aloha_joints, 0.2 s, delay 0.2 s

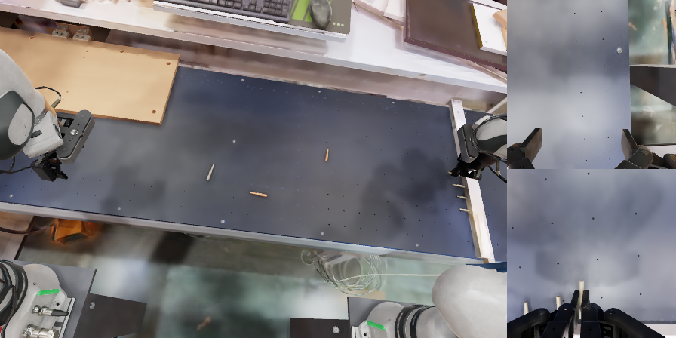R joints -45 33 15 -118 -16 147 -103, 502 -743 31, -3 1 -100, 99 -11 -3, 7. L joints 17 -23 -28 -170 -20 149 102, 315 419 130, 0 -1 -100, -100 9 0, 89. Camera 0 1 838, 46 -6 -89, 9 -99 11
[0.290, -0.398, -0.482, -2.975, -0.351, 2.596, 1.788, 1.00, -0.793, 0.573, 0.263, -2.053, -0.288, 2.566, -1.791, 0.08]

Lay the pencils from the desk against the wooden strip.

[0.290, -0.398, -0.482, -2.975, -0.351, 2.596, 1.788, 1.00, -0.813, 0.638, 0.256, -1.993, -0.300, 2.599, -1.851, 0.00]
